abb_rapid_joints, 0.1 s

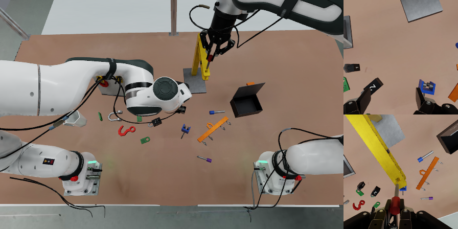R joints 2 3 37 -94 13 91 66, 394 -137 418, -25 12 -96, -46 -89 0, 18. L joints -7 6 -61 -128 24 136 -68, 251 27 204, 22 -5 -97, -27 -96 -1, 75. Camera -53 19 935, 36 1 -93, -1 -100 -1
T_ROB_R: MoveAbsJ [2.1,3.2,36.8,-94.0,12.8,91.4,65.9], vmax, fine, tool0;
T_ROB_R: g_MoveTo 18.4;
T_ROB_L: MoveAbsJ [-7.2,5.5,-60.7,-128.3,23.6,135.6,-68.2], vmax, fine, tool0;
T_ROB_L: g_MoveTo 75.0;

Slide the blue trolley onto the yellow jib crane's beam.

T_ROB_R: g_MoveTo 0.4;
T_ROB_L: MoveAbsJ [-15.5,16.4,-56.3,-125.6,38.8,137.7,-80.7], vmax, fine, tool0;
T_ROB_L: g_MoveTo 75.6;
